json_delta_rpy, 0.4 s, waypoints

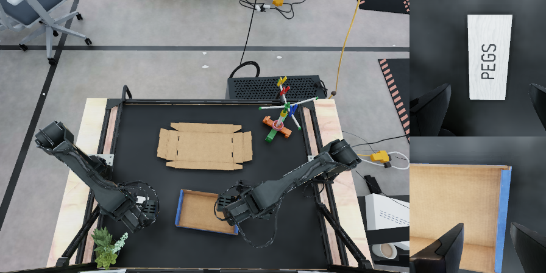R -156 -98 97, 4 21 -98, -12 -97 -22, 41. L -162 286 79, 1 1 -100, -9 -100 -1, 70. Camera -294 19 1025, 42 0 -91, 1 -100 0

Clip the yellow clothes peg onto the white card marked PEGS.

{"right": {"position": {"x": 146.4, "y": 34.2, "z": 51.7}, "rotation": {"roll": 0.4, "pitch": -5.5, "yaw": 3.7}, "grip": 0.53}, "left": {"position": {"x": 0.1, "y": 0.1, "z": -0.1}, "grip": 0.87}}
